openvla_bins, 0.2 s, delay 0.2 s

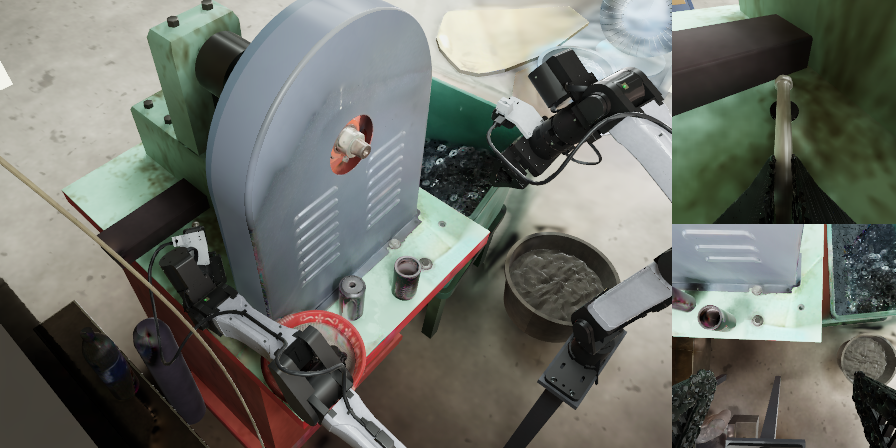R 309 -102 990, -34 32 88, 67 -57 47, 94. L -296 68 1207, -21 -41 89, 97 -21 13, 12. Camera 1006, 0 -63 -78

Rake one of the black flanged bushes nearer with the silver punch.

128 128 128 128 128 128 255 128 128 129 128 128 128 0
